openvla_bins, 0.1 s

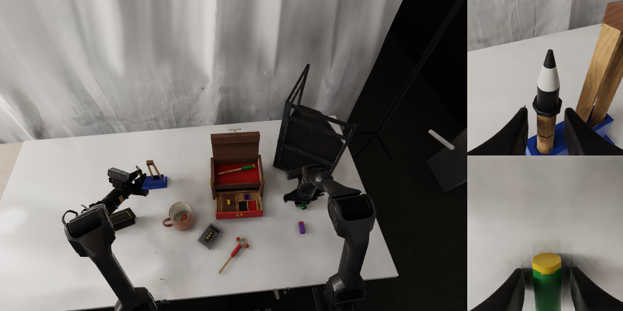R 268 183 1136, 2 57 82, 96 -23 14, 39. L -367 78 1131, 37 -52 77, 92 31 -24, 32. Camera 1057, -1 -57 -82

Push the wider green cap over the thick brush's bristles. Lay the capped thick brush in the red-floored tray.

128 128 128 128 128 128 0 128 128 128 128 129 130 0
